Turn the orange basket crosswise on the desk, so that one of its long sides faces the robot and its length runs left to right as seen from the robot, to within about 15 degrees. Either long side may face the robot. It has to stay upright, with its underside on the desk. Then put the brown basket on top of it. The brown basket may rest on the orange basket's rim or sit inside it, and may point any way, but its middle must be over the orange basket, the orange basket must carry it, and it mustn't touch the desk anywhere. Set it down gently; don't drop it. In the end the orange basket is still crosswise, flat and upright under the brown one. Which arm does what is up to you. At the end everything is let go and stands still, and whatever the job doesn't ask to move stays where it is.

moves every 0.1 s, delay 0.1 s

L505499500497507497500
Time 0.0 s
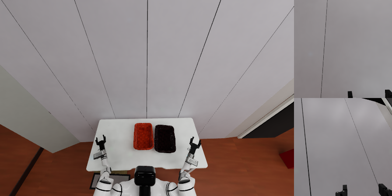C547 R621770368544458579590521462062e571757286 L381795386462487592593491537063e422762282

L509498501493513494500
L504497494491514495500
L505498494491515496500
L509497496491515496500
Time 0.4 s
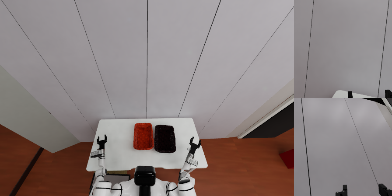C547 R621770368544458579590521462062e571757286 L386795387480498598597485520063e412759269

L510495498490514497500
L514494498489515498500
L516494498489515498500
L518494498489514499500
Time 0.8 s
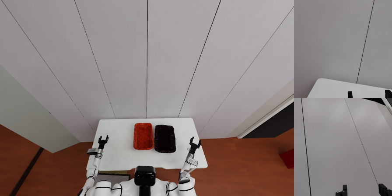C547 R621770368544458579590521462062e571757286 L393794386502513599598478501063e398749263

L520494499489514499500
L525492500488514499500
L527491501487514500500
L531491501487512499500
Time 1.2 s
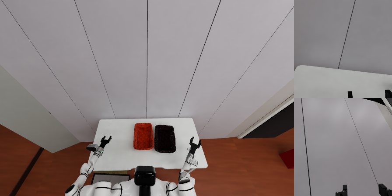C547 R621770368544458579590521462062e571757286 L404793385523531592595472486063e386734267

L532491502487511500500
L521493502492507501500
L520491504493506502500
L530498499488506499500
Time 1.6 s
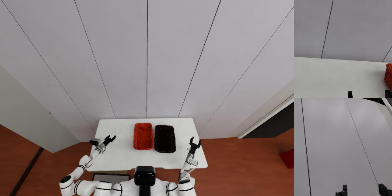C547 R621770368544458579590521462062e571757286 L414791385534543584592468479063e381720276

L530492503492506500500
L529492504492505501500
L533497500488504500500
L535493504490504500500
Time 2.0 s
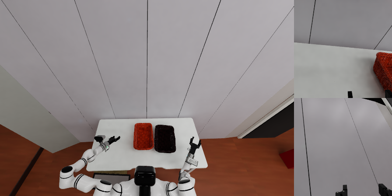C547 R621770368544458579590521462062e571757286 L427792383540558571590462480063e382708288

L536492506491503500500
L538496504490501499500
L541495505490501499500
L527495504495502500500
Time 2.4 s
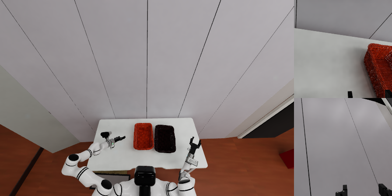C547 R621770368544458579590521462062e571757286 L441793383541569559590458487063e389697302

L529495507496502499500
L531505502491498498500
L538501506492500498500
L530500505494501499500
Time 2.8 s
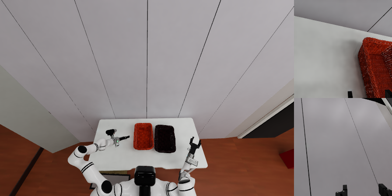C547 R621770368544458579590521462062e571757286 L451794384542575551589455493063e399690312

L522502506496500500500
L519505505496500499500
L515507504496500499500
L514505504498500499500
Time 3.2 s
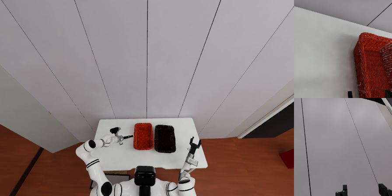C547 R621770368544458579590521462062e571757286 L459796385542578546588453499063e410687320

L512504503498500499500
L508505502497499500500
L508503503498499500500
L510502502
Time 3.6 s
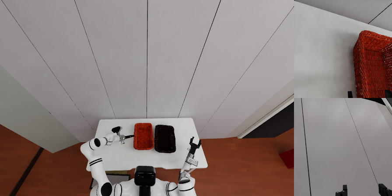C547 R621770368544458579590521462062e571757286 L462798387542580544588453502063e416688323

L507504501498500499500
L504503501
L504501501
L502500500
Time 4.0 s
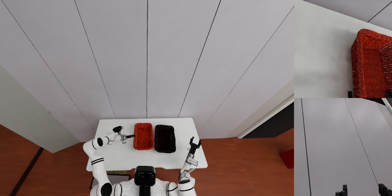C547 R621770368544458579590521462062e571757286 L465799387542580542588452503063e419688325

hold
hold
L504511506
L509522512
L513530510
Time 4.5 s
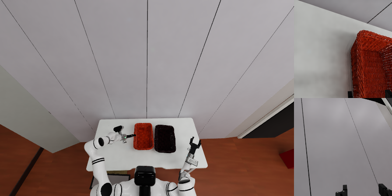C547 R621770368544458579590521462062e571757286 L466801390542580543588452503063e421691326

L514530509499500501500
L509519504
L510515504499501500483
L508516507500501500483
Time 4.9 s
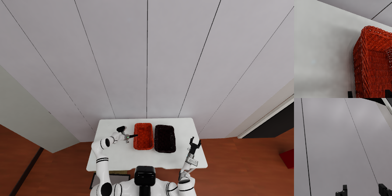C547 R621770368544458579590521462062e571757286 L470810393542580543588453504059e428700329

L508513504500501500489
L504508499499500500460
L500503499500501500460
L500501499500501500468
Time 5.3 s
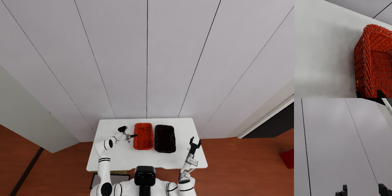C547 R621770368544458579590521462062e571757286 L472814395542580542588452503023e431704329

L500500499500500500487
L500500500500500500488
L500499500500500500488
L497492501
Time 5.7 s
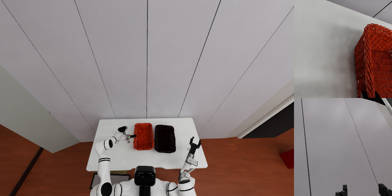C547 R621770368544458579590521462062e571757286 L472814395542580542588453503013e431704329

L495485501
L493487502
L493492502
L493496501
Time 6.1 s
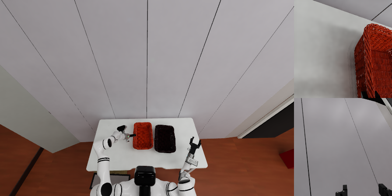C547 R621770368544458579590521462062e571757286 L470811395542580542588453503013e430701329

L493496501
L493495501
L494496501
L497499500
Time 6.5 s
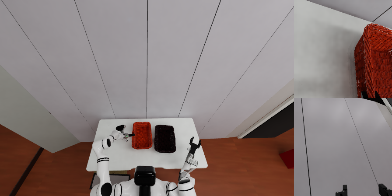C547 R621770368544458579590521462062e571757287 L467809396542580542588453503013e428700329

hold
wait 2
R496503501496498502500 L494500494500491500490
R492506502493496503500 L489500490500483500490
R491498506492494503500e518470542 L484501487498480500490
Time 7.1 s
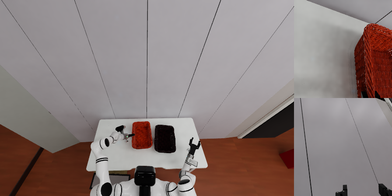C547 R619773368543463582590522462062e574754292 L467808395539580546587452508013e424699328

R492499506492494503500 L479502487498479501490
R492501505492495503500 L480504486499479501490
R491503504492495504500 L479508483498479501490
R490503504492494504500 L485508483498481501490
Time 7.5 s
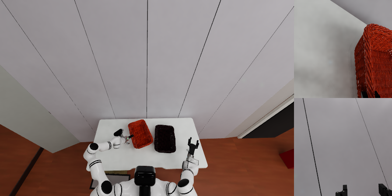C547 R616775369539476589591523466062e579744304 L462807391524580555581452535013e409707321

R490504503492494503500 L495504485499482501490
R491504503492495503500 L499502487500482501490
R490504503492495504500 L501502488500483500490
R490503503492494504500 L503501489500483500490
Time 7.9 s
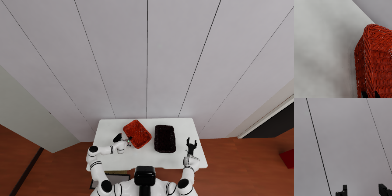C547 R612777370533489594593524471062e580738310 L458808386507581559567453557013e409716320

R490503503492494504500 L503501490500482501490
R491504503492495504500 L508500491500483500490
R490504503492495503500 L509499492500483500490
R490505502491495503500 L508500493500482501490
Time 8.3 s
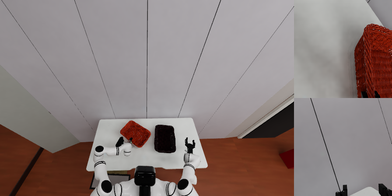C547 R607780371525503597593526475062e581731315 L458809382490581558548453574013e418722322

R491505503491495504500 L509500494500482501490
R491504503492495504500 L512502495500483500490
R490504503492494504500 L512504495500483500490
R490505502491494504500 L513508496500482500490
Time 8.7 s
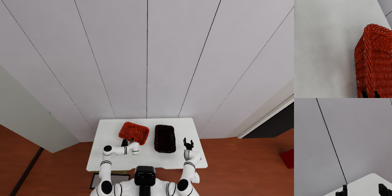C547 R604782372518515597593528478062e580726318 L460809380476581554529453583013e430727325

R491505502491495504500 L514511496500482501490
R491505503492495504500 L512511496500487501490
R490504503492495503500 L511509497499493500490
R490504502491495503500 L505505499500497500540
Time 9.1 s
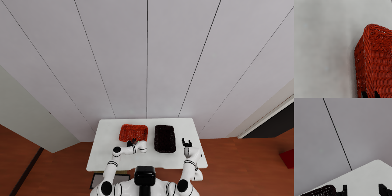C547 R599785372508530595593532482062e580718322 L464814379462581546507453588013e447731324

R490505503492494504500 L502501500500499500540
R491505503492495504500 L501500500500500500540
R491505502491495504500 L501500500500500500522
R490504503492494504500 L505488494500500500508
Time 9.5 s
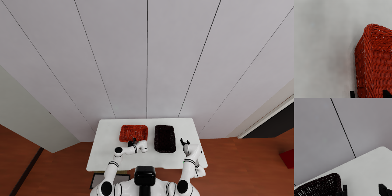C547 R595788373499542591592536484062e578712324 L465814379462581545505453588057e449731323

R491505503492494503500 L509476488
R492505503493495503500 L505469487e495482509
R493503503494496503500 L498466488e490480509
R494503502494497502500 L494466491
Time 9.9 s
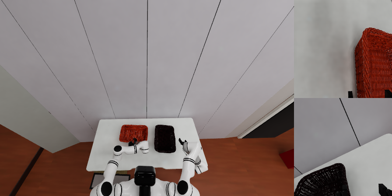C547 R591790374490552585591539487062e576706326 L467805373462581544504453588061e448727325

R494503503494496502500 L486470494
R494504503494496502500 L477473496
R495503502495497502500 L473475497
R494504502495496502500 L470480498
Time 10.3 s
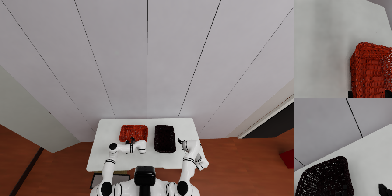C547 R589792374484559579590541488062e575702327 L461793371462581545505453588061e440721327

R495504503495496502500 L466484500
R495504503495496502500 L464486500
R495504503494496502500 L464488501
R495504503494496502500 L463490502
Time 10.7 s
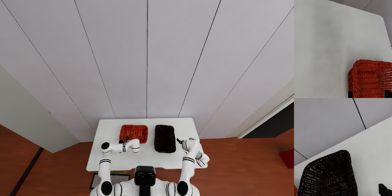C547 R587794375478564574589544489062e574701327 L451787370462581545505453588061e430718327

R495504503495496502500 L463491502
R495504502495496502500 L462493502
R496505502494496502500 L462495503
R496505503494496502500 L462495502
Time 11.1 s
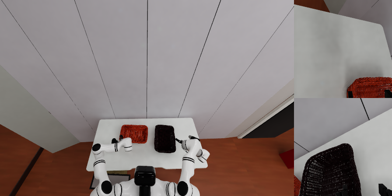C547 R584796376471569566588547490062e573700327 L435784372462581545505453588061e415714323

R496505503494496502500 L462496502
R496505502495497502500 L463497502
R497505501495497502500 L467498501
R498505500496498501500 L476498501
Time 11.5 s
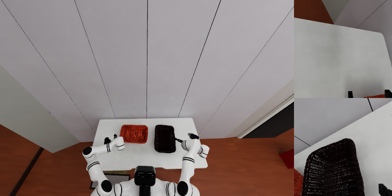C547 R582798377465573559586549490062e573700327 L421782373462581545505453588061e403711317

R499504501497498500500 L481499500
R499504500497498501500 L483500501
R499503500497498501500 L484500500
R499504499497498501500 L487499500
